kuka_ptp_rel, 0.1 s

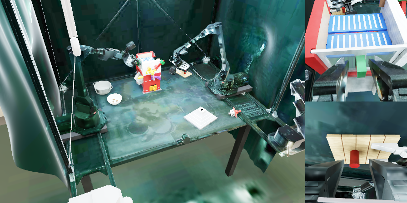R joints -49 19 27 -30 60 -48, 306 -329 34, 15 -47 -87, 95 31 0, 37. L joints 48 3 25 -75 40 99, 254 64 206, 0 -87 -50, -100 0 0, 31. Camera -1021 484 936, 73 -30 -62, -38 -93 0

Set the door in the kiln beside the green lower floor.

R: PTP_REL {A1 -0.22, A2 0.28, A3 0.16, A4 -0.23, A5 -0.46, A6 0.11}
R: GRIP(36.5)
L: GRIP(32.3)
